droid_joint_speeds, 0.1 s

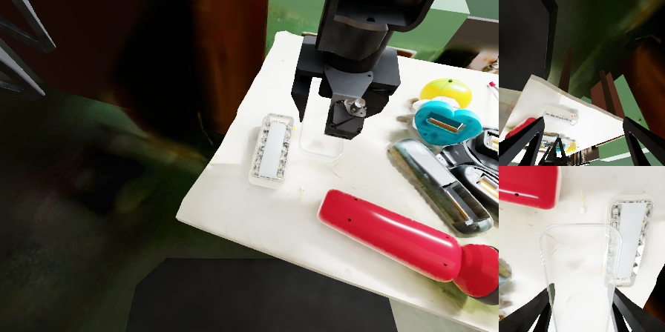R joints -101 24 96 -105 -61 83 52, 436 -77 92, 0 1 -100, 25 97 0, 54. L joints 124 -71 -114 115 -75 30 75, 435 261 175, 9 -30 -95, 95 30 0, 84. Torso joints 280. Base. Camera 218 26 326, 51 0 -86, 0 -100 0

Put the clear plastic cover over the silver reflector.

[0.03, -0.02, -0.04, -0.01, 0.01, 0.00, 0.00, 0.51, 0.00, 0.00, 0.00, 0.00, 0.00, 0.00, 0.00, 0.15, 0.000, 0.000, 0.000, 0.00]
